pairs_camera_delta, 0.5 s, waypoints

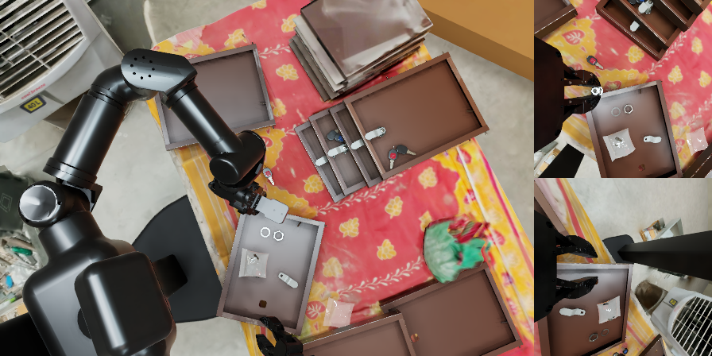R -11 430 1143, -48 -20 85, 22 -97 -10, 44. L -24 74 1166, 22 19 96, -44 89 -8, 19. Camera 1229, 0 -9 -100

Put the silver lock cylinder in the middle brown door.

R: position x=+0 y=+0 z=+0 rotation rx=+0.0 ry=+0.0 rz=-0.1 grip=-1 | L: position x=-21 y=+70 z=+22 rotation rx=-0.1 ry=-0.3 rz=+5.0 grip=-19
